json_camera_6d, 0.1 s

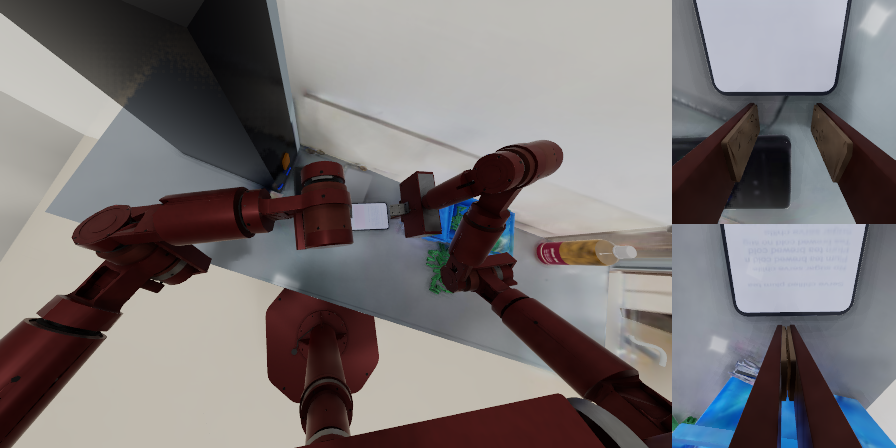R 174 -22 544, -20 18 96, -5 -98 18, 0. L -14 -13 527, 1 17 99, 5 98 -17, 38. Base. Head -8 80. Camera 531, 9 -18 -98
{"right": {"position": [0.174, -0.022, 0.544], "rotation": [-0.978, 0.008, -0.209, -0.046, -0.983, 0.178], "gripper": 0.000}, "left": {"position": [-0.014, -0.013, 0.527], "rotation": [0.999, -0.049, -0.002, 0.048, 0.984, -0.170], "gripper": 0.038}, "base": [0.000, 0.000, 0.000], "head": [-0.139, 1.395]}

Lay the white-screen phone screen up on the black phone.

{"right": {"position": [0.171, -0.021, 0.547], "rotation": [-0.979, 0.011, -0.203, -0.048, -0.983, 0.178], "gripper": 0.000}, "left": {"position": [-0.012, -0.014, 0.530], "rotation": [0.999, -0.053, 0.000, 0.053, 0.984, -0.170], "gripper": 0.036}, "base": [0.000, 0.000, 0.000], "head": [-0.139, 1.394]}
